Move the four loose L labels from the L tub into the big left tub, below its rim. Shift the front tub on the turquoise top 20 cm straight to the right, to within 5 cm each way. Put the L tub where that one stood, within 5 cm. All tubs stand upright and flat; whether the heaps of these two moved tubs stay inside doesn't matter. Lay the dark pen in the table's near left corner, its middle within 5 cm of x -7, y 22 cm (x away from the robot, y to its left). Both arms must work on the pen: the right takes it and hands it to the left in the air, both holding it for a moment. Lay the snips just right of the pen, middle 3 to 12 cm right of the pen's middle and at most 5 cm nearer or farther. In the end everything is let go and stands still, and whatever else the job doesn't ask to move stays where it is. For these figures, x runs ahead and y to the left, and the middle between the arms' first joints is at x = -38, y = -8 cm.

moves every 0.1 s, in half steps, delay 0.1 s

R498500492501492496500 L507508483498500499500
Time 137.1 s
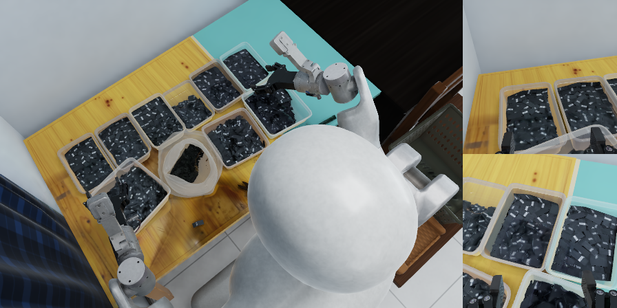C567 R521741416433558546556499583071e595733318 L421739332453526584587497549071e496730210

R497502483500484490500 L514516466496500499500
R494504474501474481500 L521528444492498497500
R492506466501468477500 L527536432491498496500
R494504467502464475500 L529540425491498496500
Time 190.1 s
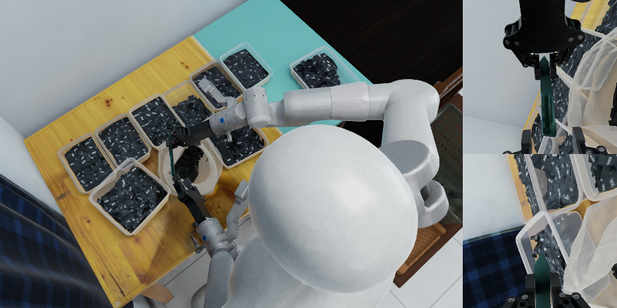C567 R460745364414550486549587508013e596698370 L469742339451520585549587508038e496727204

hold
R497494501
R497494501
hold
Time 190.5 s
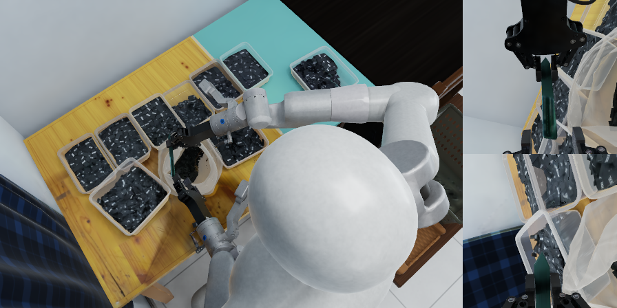C567 R460745364414550486549587508013e596699370 L469742339451520585549587508038e496727204

hold
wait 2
L489504509
L476508520
L470508533
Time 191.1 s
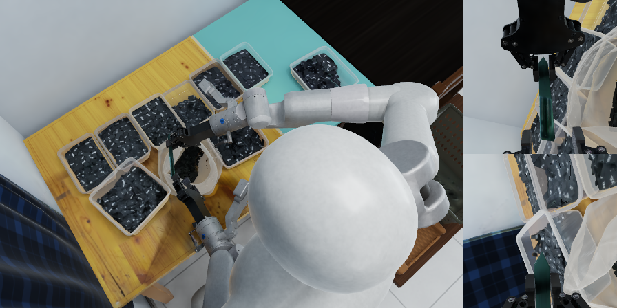C567 R460745364414550486549587508013e596699370 L468743340451520584549587508038e495728206

L472508541
L475506541
L478506536
L486502520500500500471
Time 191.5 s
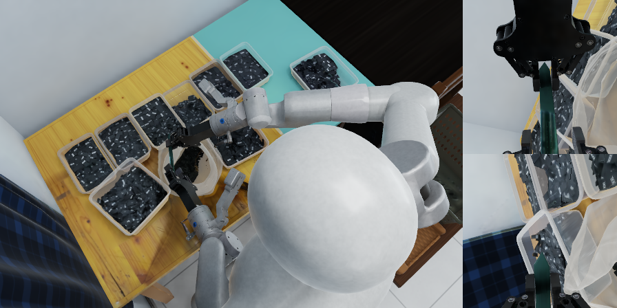C567 R460745364414550486549587508013e596699370 L462745349450520584549587508038e493731213

L495498507500500500471
L499498502500500500482
L500500500500500500495
L500500500500500500495
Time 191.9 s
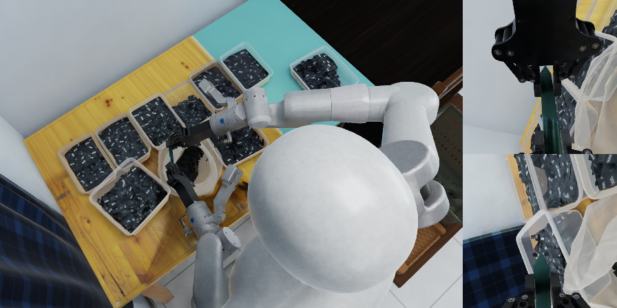C567 R460745364414550486549587508013e596699370 L461745350451520584549587508015e492732215

L500500500500500500495
L500500500500500500504
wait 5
R500502500500500500519
R500502500500500500519
R502502501500500500513
hold
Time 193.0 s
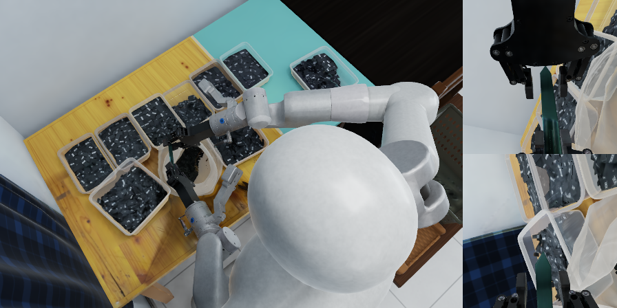C567 R460744364414549486549587508030e596699370 L461745350450520584549587508015e492732215

R502504501
R502504501
hold
R521492502
R537480506
R558478511511490498500
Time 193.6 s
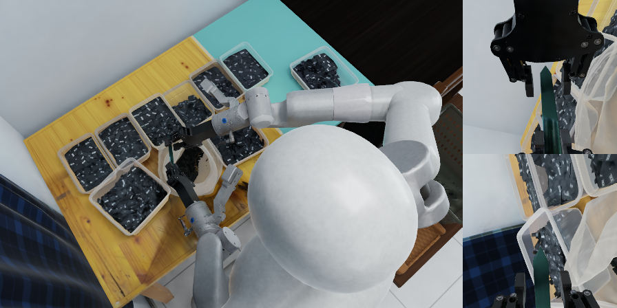C567 R462743364414549486549587508031e599698369 L461745350450520584549587508015e493732214

R574482512521478497500e561480486
R566498513533468498500e546488486 L491502484503496492500
R555522508537462499500 L484504470507494483500
R548524504537460499500 L473506443510488468500
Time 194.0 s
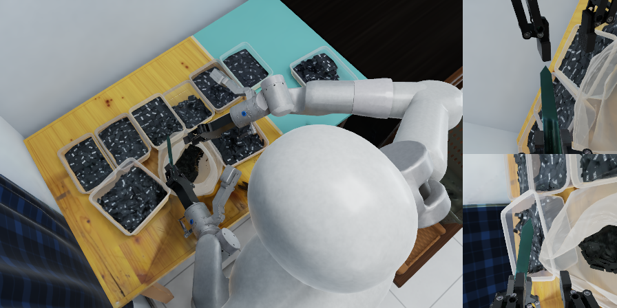C567 R475742365418554479545582534031e608693368 L460746348450521584553584510015e494731213

R548522508538460497500 L463510424512482457500
R546520507540458498500 L458512413514480454500
R545520509540458498500 L456512409513480453500
R543520508540460498500 L453514402513480453500
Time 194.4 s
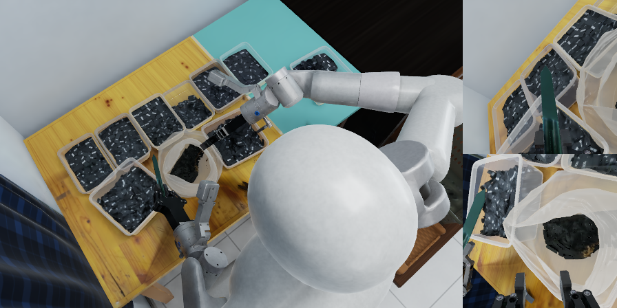C567 R485747365427562471529566569031e611689369 L454748333449530581575561525015e502725202

R543518508540460498500 L455514399516480455500
R545518504538458497500 L456520387515478460500
R545518504537458499500 L454524379513478463500
R544518503539458500500e514484497 L456528376513480467500
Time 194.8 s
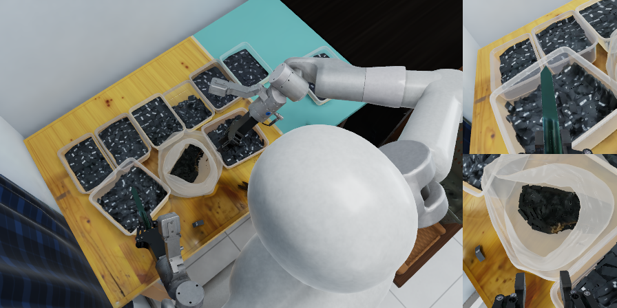C567 R495752367438572470504541591031e612685369 L445752312449537578586529543015e511713190

R544516503540458498500e515484496 L459530375514480473500
R543516500537458499500 L463548380511480476500
R545518502539458500500 L465562389509482477500
R544518503537460499500 L471582425505488486500
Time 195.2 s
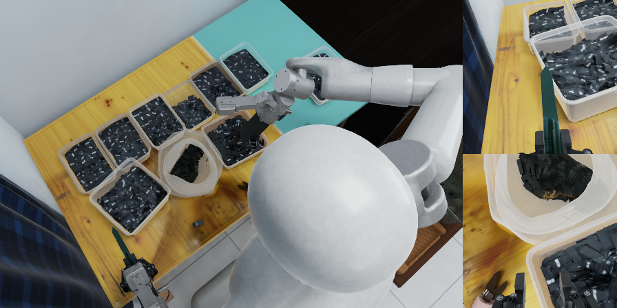C567 R506757368449583476470509595031e616681368 L436760286447540575582502557015e517702183

R540516501534462499500 L479596456501494496500
R529510500526472501500 L489580485
R520508499517482500500 L493556495
R510502500508490498500 L497540501
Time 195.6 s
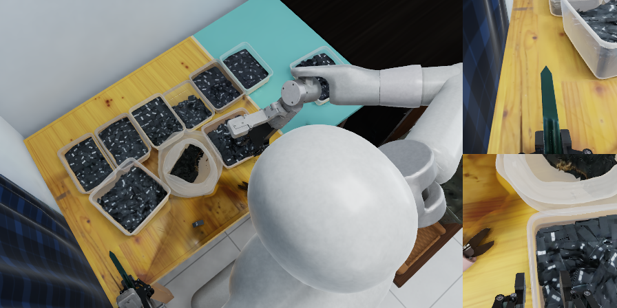C567 R512760368454587482451492587031e619678368 L434775280446541573580500559015e516705185

L497534501
L499518502500500500515
L499504502500500500515
L499500502500500500511
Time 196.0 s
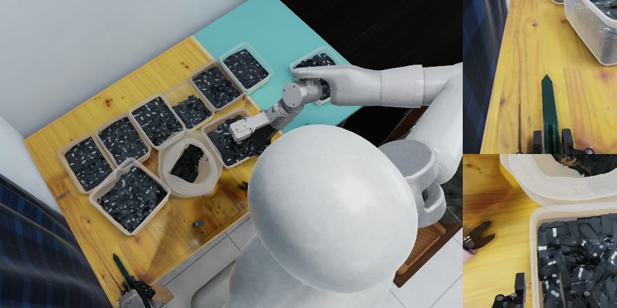C567 R513760368455588483449490585031e619677367 L433781280446541573580500560023e515708187

hold
hold
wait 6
R500518500 L505484496
R500534500 L510470490
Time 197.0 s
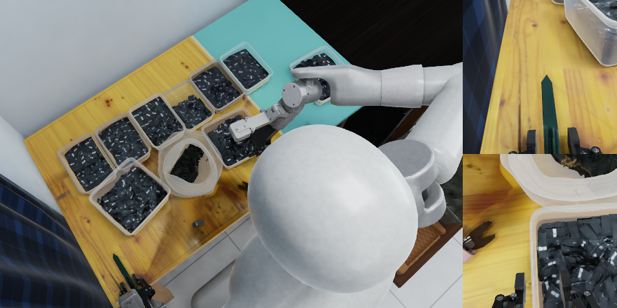C567 R513761368455588483449490585031e619678368 L433781280446541573580500559029e516707186

R499554497 L513452477
R499564497 L516442470
R501558496 L516450472
R501548496 L514462476
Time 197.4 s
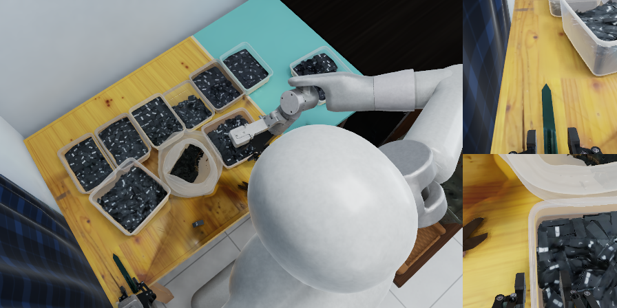C567 R513771369455588483449489585031e617681368 L436771276446541574580500559029e519700182

R499526494499502502469 L507478486
R501510496499502502469 L503492495
R499502497498500499481
R500502500
